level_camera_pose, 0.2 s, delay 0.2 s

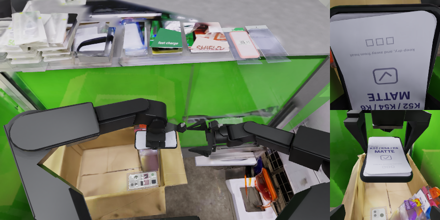R 120 652 310, -98 21 -1, -1 1 100, 89. L -20 646 306, -7 100 -2, 2 -2 -100, 77. Camera 1140, 3 83 56, 100 -3 0
R530663327402521499499501600089 L495662327493600498502498400077

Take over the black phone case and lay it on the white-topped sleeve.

R530663327402521499499501600091 L496660327494600500502500400066
